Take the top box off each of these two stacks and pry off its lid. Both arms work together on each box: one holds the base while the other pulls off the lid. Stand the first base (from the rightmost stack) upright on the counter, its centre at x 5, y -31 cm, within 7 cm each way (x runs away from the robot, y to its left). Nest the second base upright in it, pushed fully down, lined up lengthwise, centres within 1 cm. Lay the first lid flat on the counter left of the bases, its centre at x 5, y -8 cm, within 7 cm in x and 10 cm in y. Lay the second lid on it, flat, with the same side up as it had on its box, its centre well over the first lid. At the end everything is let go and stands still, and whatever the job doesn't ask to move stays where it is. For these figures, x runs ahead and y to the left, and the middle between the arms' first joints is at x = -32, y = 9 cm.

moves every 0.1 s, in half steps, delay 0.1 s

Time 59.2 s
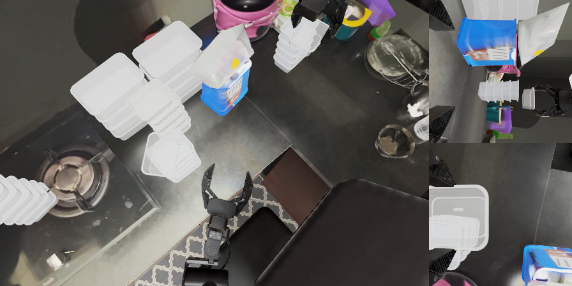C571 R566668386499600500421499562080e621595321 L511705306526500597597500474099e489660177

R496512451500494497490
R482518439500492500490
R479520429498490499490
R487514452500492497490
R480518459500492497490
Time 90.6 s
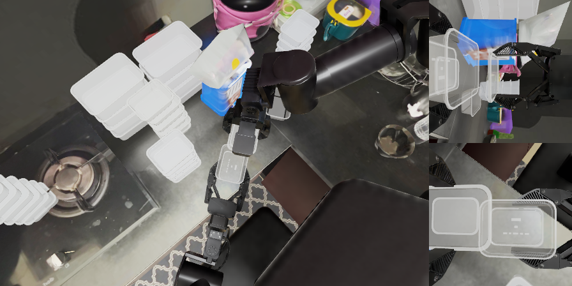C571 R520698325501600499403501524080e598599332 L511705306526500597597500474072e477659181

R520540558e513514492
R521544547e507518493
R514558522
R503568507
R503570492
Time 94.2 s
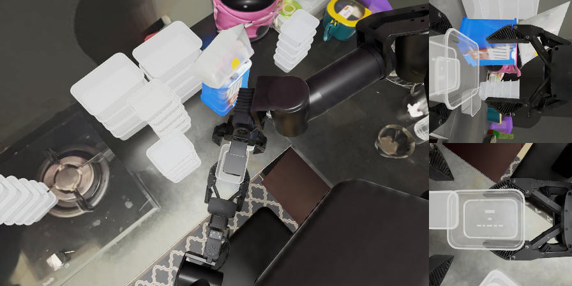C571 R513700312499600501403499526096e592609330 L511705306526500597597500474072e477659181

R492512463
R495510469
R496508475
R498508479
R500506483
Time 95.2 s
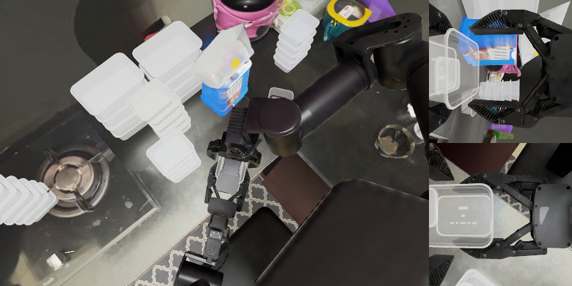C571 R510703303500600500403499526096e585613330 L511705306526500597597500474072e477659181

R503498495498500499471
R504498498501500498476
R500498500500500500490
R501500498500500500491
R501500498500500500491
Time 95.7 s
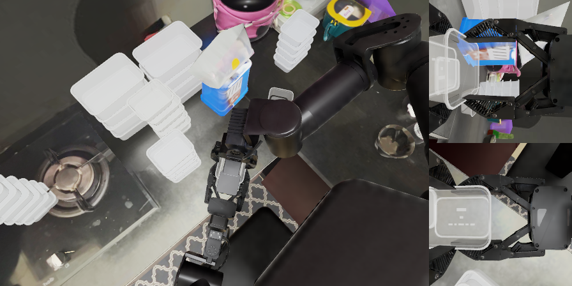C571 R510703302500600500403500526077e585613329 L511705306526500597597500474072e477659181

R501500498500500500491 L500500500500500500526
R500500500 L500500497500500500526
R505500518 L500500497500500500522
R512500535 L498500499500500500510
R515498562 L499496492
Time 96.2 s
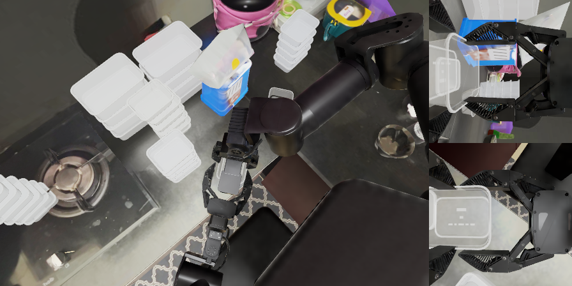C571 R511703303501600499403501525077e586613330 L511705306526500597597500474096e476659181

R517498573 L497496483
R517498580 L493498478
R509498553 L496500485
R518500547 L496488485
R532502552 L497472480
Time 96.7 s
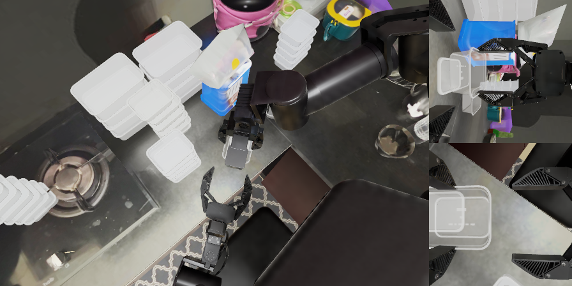C571 R516704318500600500403501525077e595608330 L510703302526500597597500474097e475658177

R542502569 L494466474
R524500546 L495480482
R527500541 L496480485
R538502546 L494470484
R552504561 L493462483
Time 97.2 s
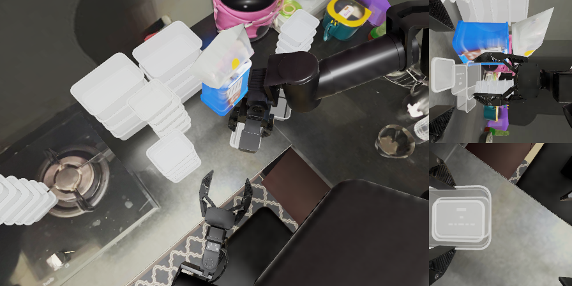C571 R525705328500600499403500525077e603604329 L509697298526500597597500474097e471655170

R531502539e527498490 L495476487
R531502539e524500490 L497484490
R543506543 L496486492
R555508558 L496482492
R532504537 L496488495
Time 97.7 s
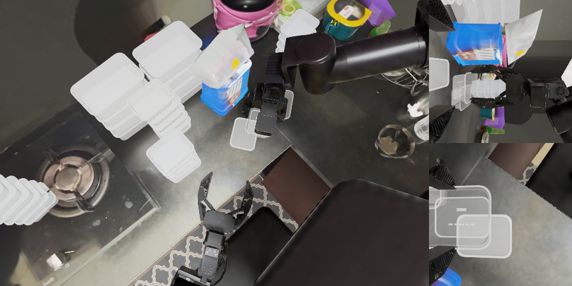C571 R535706340500600500403500525077e611601326 L509691296526500597597500474097e467653165

R532502537 L498496496
R541504546
R550504557
R531502539
R524502532
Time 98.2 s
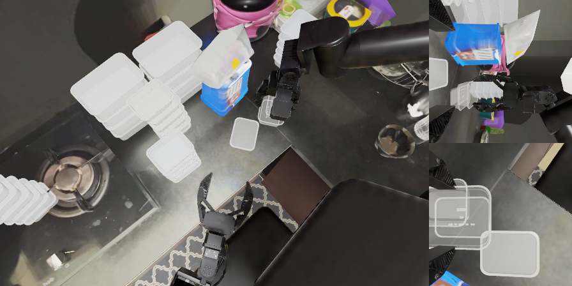C571 R546707350500600500403500525077e615599325 L508690295526500597597500474097e466652164

R524502529
R525500530
R520500524
R515500520
R512500518
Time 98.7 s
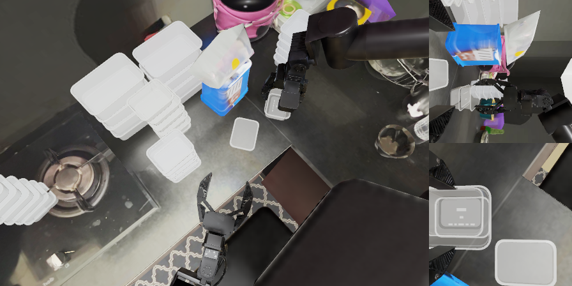C571 R551708355500600500403500525077e616598324 L508690295526500597597500474097e466652164

R510500514
R510500514
R508500513
R508500513
R509500511
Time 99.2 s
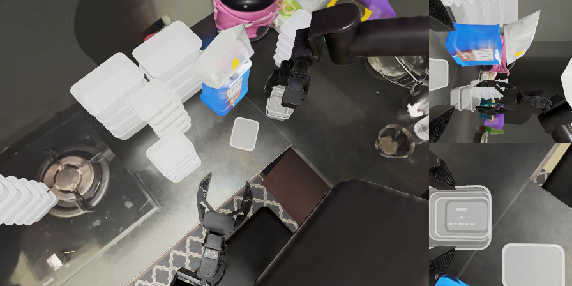C571 R553708358500600500403500526077e616598324 L508690295526500597597500474097e466652164

R506500509
R503500507
hold
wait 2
R498516503
R500530503
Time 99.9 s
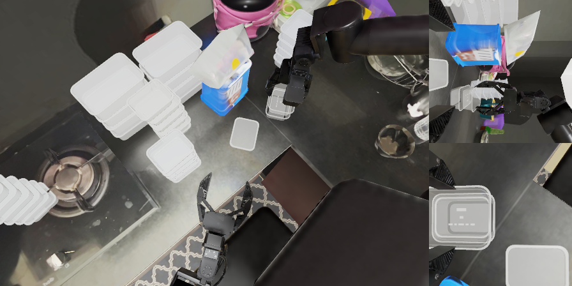C571 R554708360500600500403500526077e616598324 L508690295526500597597500474097e466652164

R501532498
R502520497
R500516497
R501518498
R502520497
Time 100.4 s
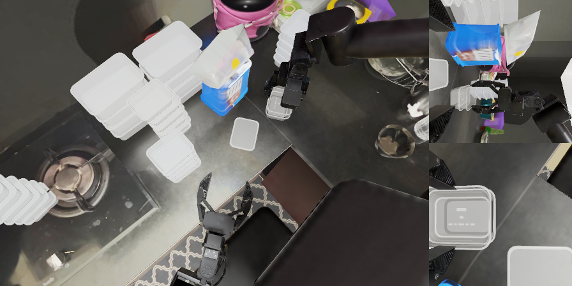C571 R554714360500600500403499526077e614600325 L508690295526500597597500474097e466652164

R502516497
R501514496
R500514497
R501516498
R501512498
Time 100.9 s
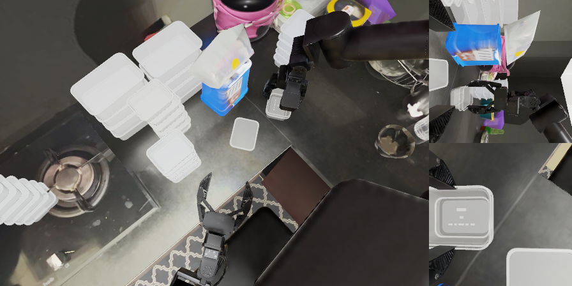C571 R554717360500600500403500526077e613601325 L508690295526500597597500474097e466652164

R502506497
R500504497
R500504497
R500502497
R502502497
R502502497
hold
R501500498498502499520
R501498498498502499520
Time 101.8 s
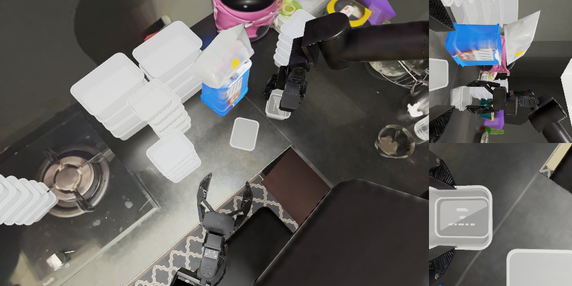C571 R554718360500600500403500526078e612602325 L508690295526500597597500474097e466652164

R500496500501500498516
R502494501501500498507
R500468500
R500440503
R496408509
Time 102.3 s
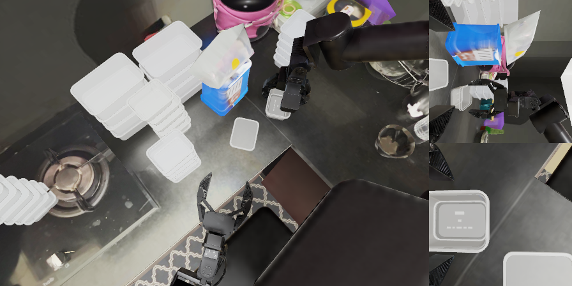C571 R555715358501600499403501526097e614600325 L508690295526500597597500474097e466652164

R495392511
R493428510
R491472509
R499494502
R499496502
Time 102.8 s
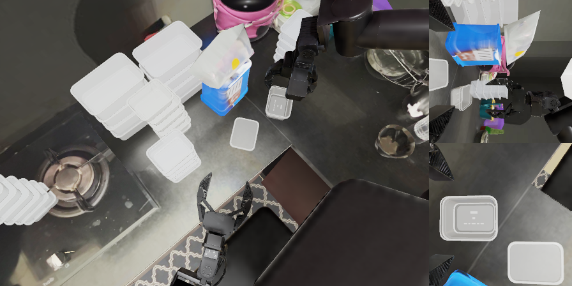C571 R554700359501600500403501526097e619595323 L508690295526500597597500474097e466652164

R499494502
R499494502
R498496503
hold
hold
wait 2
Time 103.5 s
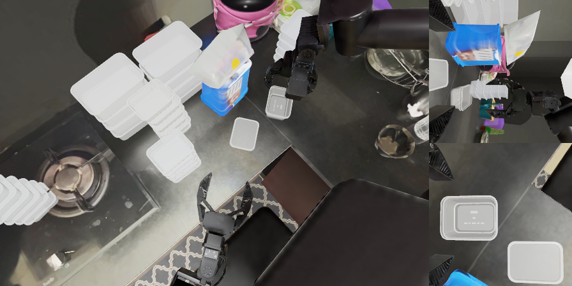C571 R554700360501600500403501526097e619595323 L508690295526500597597500474097e466652164

hold
hold
hold
hold
hold
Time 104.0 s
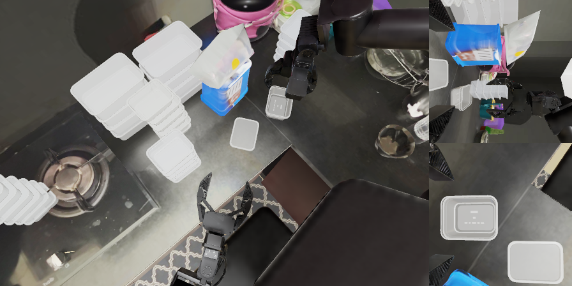C571 R554700360501600500403501526097e619595323 L508690295526500597597500474097e466652164

hold
hold
hold
hold
hold
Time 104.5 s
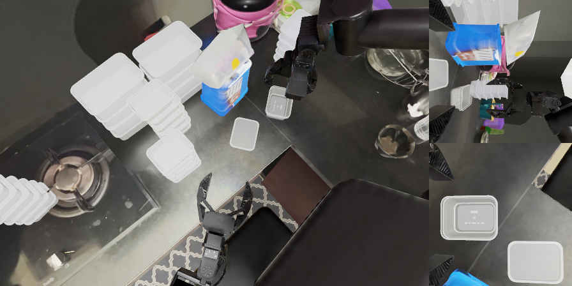C571 R554700360501600500403501526097e619595323 L508690295526500597597500474097e466652164

done
